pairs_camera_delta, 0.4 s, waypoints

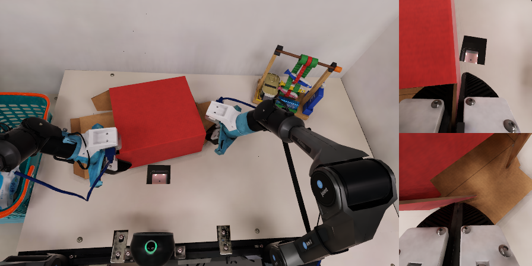R 33 6 770, -56 19 80, 38 -81 46, 0. L -207 81 670, 55 31 77, 17 86 -47, 4. Camera 711, 10 -47 -88

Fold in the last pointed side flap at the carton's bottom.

R: position x=-6 y=+1 z=-1 rotation rx=-1.0 ry=-1.3 rz=-0.3 | L: position x=+0 y=+0 z=+0 rotation rx=-0.1 ry=+0.0 rz=-0.1 grip=-4
